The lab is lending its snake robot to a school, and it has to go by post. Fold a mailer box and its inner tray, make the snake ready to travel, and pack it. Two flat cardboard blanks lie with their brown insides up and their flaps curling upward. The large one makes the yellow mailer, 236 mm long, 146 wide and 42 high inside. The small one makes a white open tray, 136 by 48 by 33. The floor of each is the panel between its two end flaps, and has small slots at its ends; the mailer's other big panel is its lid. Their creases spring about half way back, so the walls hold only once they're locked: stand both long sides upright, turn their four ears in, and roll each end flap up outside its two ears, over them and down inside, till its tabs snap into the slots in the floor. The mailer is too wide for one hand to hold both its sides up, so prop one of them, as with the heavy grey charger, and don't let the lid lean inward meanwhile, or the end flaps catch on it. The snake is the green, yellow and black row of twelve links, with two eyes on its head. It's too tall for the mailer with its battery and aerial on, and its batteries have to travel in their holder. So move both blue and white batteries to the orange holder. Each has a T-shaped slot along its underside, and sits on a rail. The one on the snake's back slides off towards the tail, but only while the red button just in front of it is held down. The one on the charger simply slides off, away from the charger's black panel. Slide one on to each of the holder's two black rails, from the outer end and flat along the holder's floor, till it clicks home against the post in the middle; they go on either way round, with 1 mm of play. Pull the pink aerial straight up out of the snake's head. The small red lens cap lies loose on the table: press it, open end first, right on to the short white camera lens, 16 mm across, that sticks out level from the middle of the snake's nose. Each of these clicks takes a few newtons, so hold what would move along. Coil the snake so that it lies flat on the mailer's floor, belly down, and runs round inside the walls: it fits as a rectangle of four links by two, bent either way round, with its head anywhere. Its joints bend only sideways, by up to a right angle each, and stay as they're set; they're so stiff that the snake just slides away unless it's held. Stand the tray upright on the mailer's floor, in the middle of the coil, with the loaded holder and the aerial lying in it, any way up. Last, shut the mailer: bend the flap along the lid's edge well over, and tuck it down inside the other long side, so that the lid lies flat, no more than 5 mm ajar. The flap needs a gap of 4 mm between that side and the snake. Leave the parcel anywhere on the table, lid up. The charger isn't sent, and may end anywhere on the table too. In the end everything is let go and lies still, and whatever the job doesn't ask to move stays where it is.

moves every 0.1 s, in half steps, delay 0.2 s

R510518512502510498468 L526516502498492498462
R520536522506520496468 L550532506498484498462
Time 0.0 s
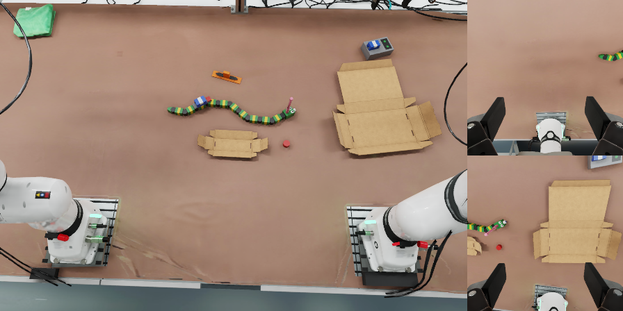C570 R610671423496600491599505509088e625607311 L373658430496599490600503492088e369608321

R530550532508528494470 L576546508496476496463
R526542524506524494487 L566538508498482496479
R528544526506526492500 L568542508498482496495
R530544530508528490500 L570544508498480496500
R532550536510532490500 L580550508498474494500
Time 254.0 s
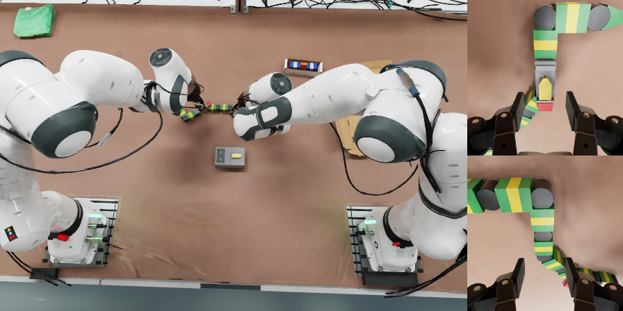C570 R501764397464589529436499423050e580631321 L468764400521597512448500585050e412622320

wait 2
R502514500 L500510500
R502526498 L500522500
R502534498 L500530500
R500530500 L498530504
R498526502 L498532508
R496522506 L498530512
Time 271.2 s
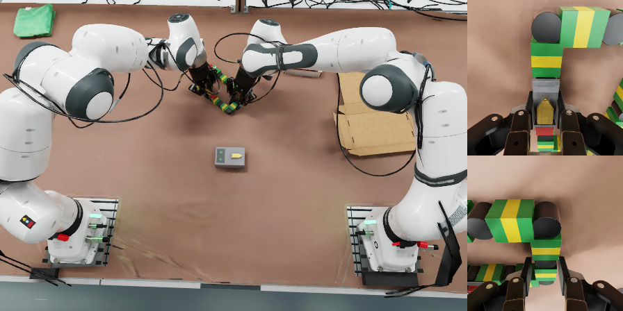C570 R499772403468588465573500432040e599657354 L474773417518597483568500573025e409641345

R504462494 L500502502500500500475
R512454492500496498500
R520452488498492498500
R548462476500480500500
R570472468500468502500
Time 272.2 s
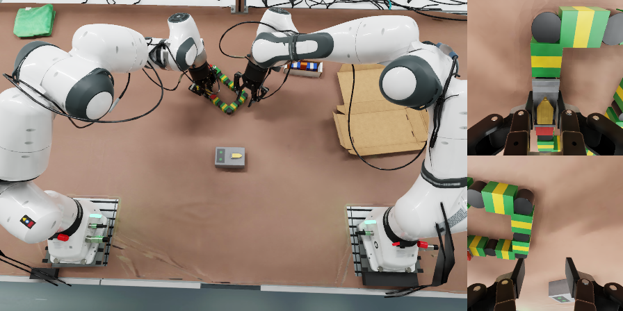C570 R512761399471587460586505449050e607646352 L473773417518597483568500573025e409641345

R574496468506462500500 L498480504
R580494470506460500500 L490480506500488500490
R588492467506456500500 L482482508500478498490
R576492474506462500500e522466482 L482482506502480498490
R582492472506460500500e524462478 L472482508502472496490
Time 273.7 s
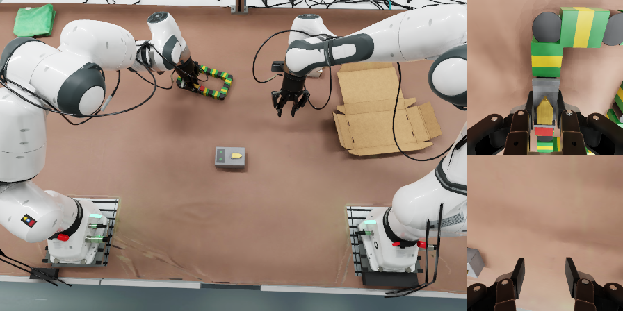C570 R551757383493589454597516516050e622627342 L459773425522597492529501596025e405637345

R572488482508462500500 L462478496504466496490
R578486480508458500500 L464482496504468496490
R584486480510454502500 L470484494504470494490
R570486486510460502500 L476484492504476494490
R578484484510460502500e502458444 L482494490502484496490
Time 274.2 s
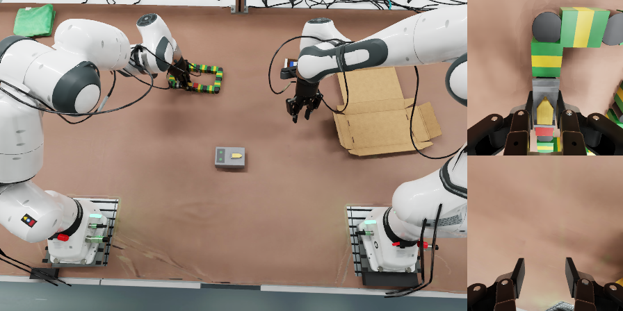C570 R565756378501589455590519539050e626621336 L453773427523597497510501599025e403635344

R582484484512456502500 L484504488502490496490
R568486490510462502500 L488504488502494496490
R576486490512460502500 L488504486502494498490
R582486488512456504500 L488504486504496498490
R568486494512460502500 L488504486504496498490
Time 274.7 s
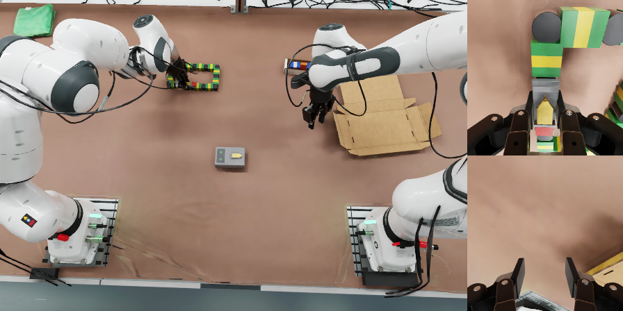C570 R578755372507590458579521558050e627615327 L452773428524597498506501600025e403634344

R576486490512458502500 L488504486504496498490
R580486488512454502500 L488504486504496498490
R568488494512460502500 L488504486
R574488492512458502500 L490504484
R580490490512454502500 L492504486
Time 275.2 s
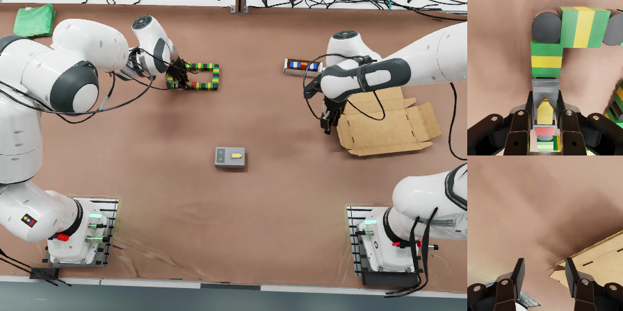C570 R590755368512592462564522574050e627610318 L451773428525597500503499600025e403634343

R564490494512460502500 L496504488
R570494492512458502500 L498504488
R572498490512456502500 L498504490
R560498494510462502500 L498504490
R566504492510460502500 L500504492
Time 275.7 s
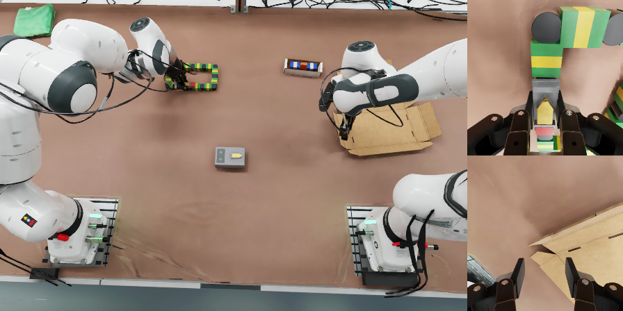C570 R605756363517594469542521588050e624606307 L450773427525597501503498600025e403633343

R572506492510456504500 L500504494
R564506498510460504500 L500504496
R570506498510458502500 L500504496
R568504500510458502500 L500504496
R564504500510460500500 L500504496
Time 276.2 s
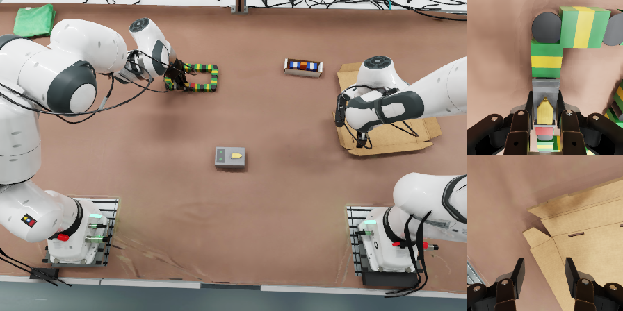C570 R617759357519595476521520596050e621604300 L450773427525597501504499600025e402633342

R548498506508470498500 L500504496
R540498510508472498500 L500504496
R534496514508474500500 L500504496
R532496516508474500500 L500504496
R532496514506476498500 L500504496
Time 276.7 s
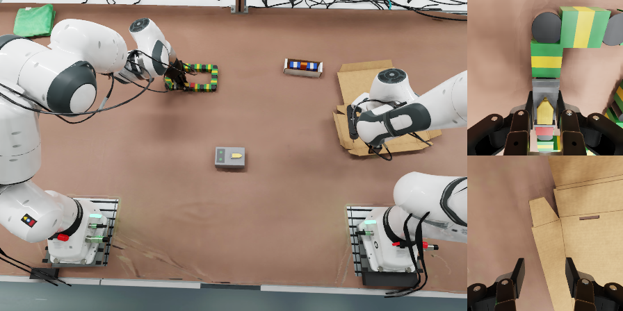C570 R626762354520596481506518598050e621603296 L450773427525597501504499600025e402633342

R528494516506478498500 L500504496
R524494518506480498500 L500504496
R522492518506480498500 L500504496
R522492518506480498500 L500504496
R520492518506482498500 L500504496
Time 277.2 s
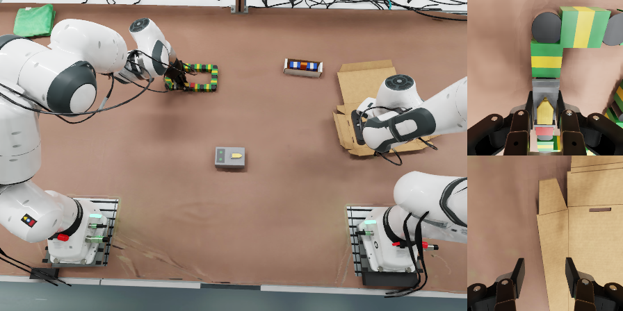C570 R630764352521597484497517598050e621603296 L450773427525597501504499600025e403633342

R516490520506484498500 L500504496
R512490522506488498500 L500504496
R508488524506488496500 L500504496
R506488524506490496500 L500504496
R506488524506490496500 L500504496
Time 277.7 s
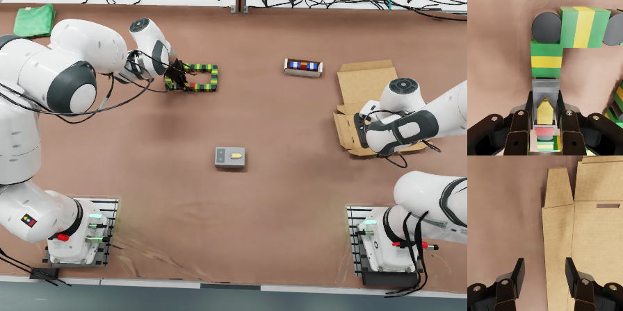C570 R632764351520597485494517598050e621603295 L450773427525597501504499600025e403633342

R506488524506490496500 L500504496
R504488522504494498500 L500504496
R502492516 L500504496
R500494512 L500504496
R498498508 L500504496
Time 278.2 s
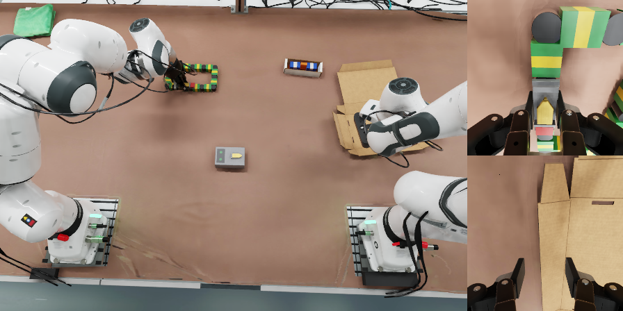C570 R633763353522597488491514599050e621603294 L450773427525597501504499600025e403633342

R496500504 L500504496
R496502502 L500504496
R496502500 L500504496
R496502498 L500504496
R496502498 L500504496
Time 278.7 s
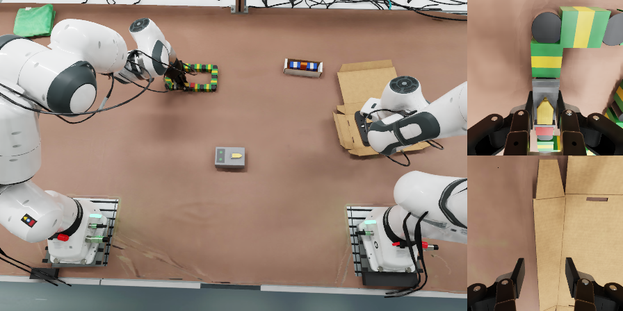C570 R633762355523597489490514599050e621603294 L450773427525597501504499600025e403633342

R494502496 L500504496
R494502496 L502504496
R494502496 L500504496
R496502498 L500504496
R496502498 L500504496
R496502500 L500504496
R496504500 L500504496
R496504500500500500538 L502504496498500500525
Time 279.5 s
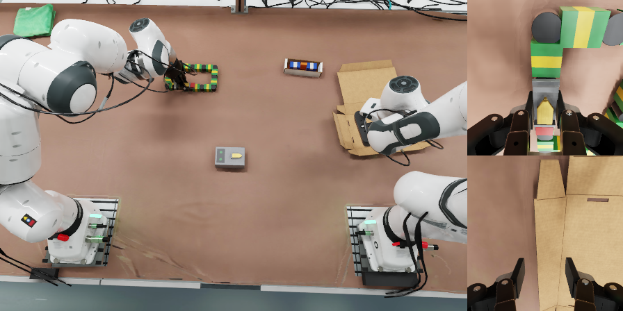C570 R633762355523597488489514598050e621603294 L450773427525597501504499600025e403633342

R496504500500500500538 L500504496498500500525
R496524500500500500536 L500504496498500500525
R496542500500500500522 L502502500498500500518
R496542500500502502509 L508492514502498498505
R492542502502504506500 L510474520
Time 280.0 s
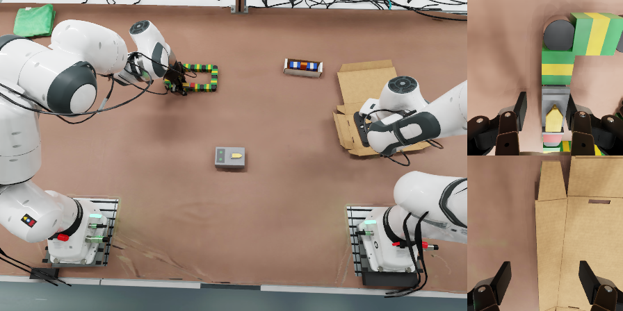C570 R633763354524596488488515598083e622603295 L449775424524597499504500600047e403633342

R492536506502504506500 L510462520
R494530508504504504500 L508454516
R494524506 L506454512
R494520506504502504500 L506458506
R496516506 L502462502
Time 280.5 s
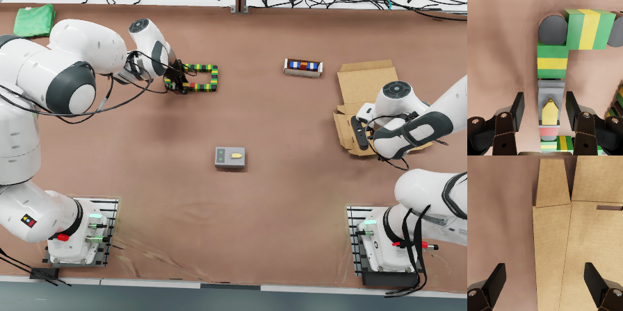C570 R633769354524596487489516598087e629605305 L450772426525597500504499600050e402632342

R496514506 L500466500
R498514506504504504500 L498468500
R498514504504504504500 L498468498
R498512504504504504500 L496474498
R498510504 L496478496
